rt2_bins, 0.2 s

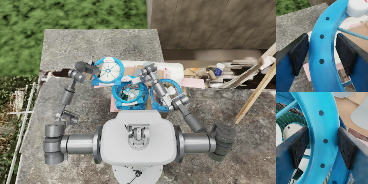R 589 -27 133, 25 7 -97, 34 -94 2, 38. L 712 350 256, 70 -31 -64, -40 -92 0, 37. Camera -147 10 1410, 46 -1 -89, -1 -100 1

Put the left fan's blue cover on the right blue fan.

0 128 128 132 128 128 128 255 128 128 128 128 128 128 255
